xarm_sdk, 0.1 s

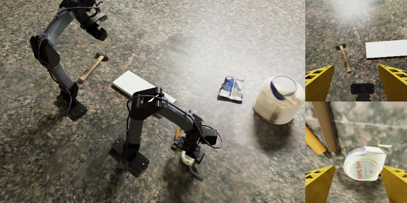R 170 -438 27, -3 4 -100, 19 -98 -4, 93. L 280 273 310, 47 0 -88, -2 -100 -1, 93. Camera -401 -739 1172, 48 43 -77, 68 -74 0
right.set_servo_cartesian([170.0, -437.6, 26.9, -177.6, 1.5, 11.2])
right.set_gripper_position(850)
left.set_servo_cartesian([279.8, 272.6, 310.3, -179.3, -27.9, -1.3])
left.set_gripper_position(850)

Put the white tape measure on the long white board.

right.set_servo_cartesian([178.1, -447.2, 18.1, -180.3, 0.3, 10.2])
